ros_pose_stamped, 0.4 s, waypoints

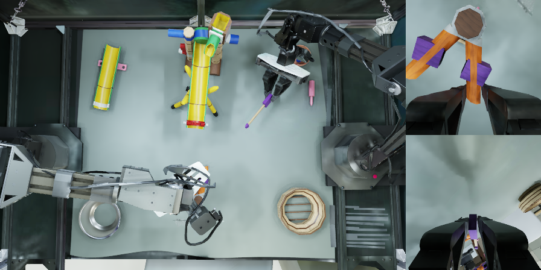R 173 -206 66, -72 12 -68, -57 -67 48, 9. L -61 56 137, 3 2 -100, -64 77 0, 15. Camera 3 -2 854, 7 0 -100, 0 -100 0
right_pose: {position: {x: 0.1733, y: -0.2065, z: 0.0656}, orientation: {x: 0.829, y: -0.394, z: -0.382, w: 0.111}}
right_gripper: {position: 0.0094}
left_pose: {position: {x: -0.0605, y: 0.0558, z: 0.1372}, orientation: {x: -0.338, y: 0.941, z: 0.004, w: 0.019}}
left_gripper: {position: 0.0150}

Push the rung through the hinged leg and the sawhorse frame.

right_pose: {position: {x: 0.0826, y: -0.1871, z: 0.0980}, orientation: {x: 0.676, y: -0.488, z: -0.483, w: 0.269}}
right_gripper: {position: 0.0000}
left_pose: {position: {x: -0.0606, y: 0.0558, z: 0.1371}, orientation: {x: -0.338, y: 0.941, z: 0.005, w: 0.019}}
left_gripper: {position: 0.0000}
